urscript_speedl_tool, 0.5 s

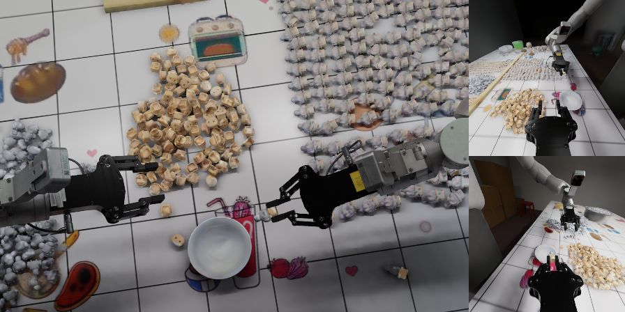R 61 785 191, -92 27 -28, -33 -15 93, 13. L -117 767 223, 91 34 24, 23 6 -97, 39. Camera 894, 0 95 33, 100 0 0

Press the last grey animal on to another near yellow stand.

speedl(in_tool([-0.109, -0.176, -0.127, 0.11, -0.62, 0.24]), a=5) # right
rq_move(255) # right
speedl(in_tool([-0.073, -0.023, -0.044, -0.43, -0.77, 0.54]), a=5) # left
rq_move(113) # left
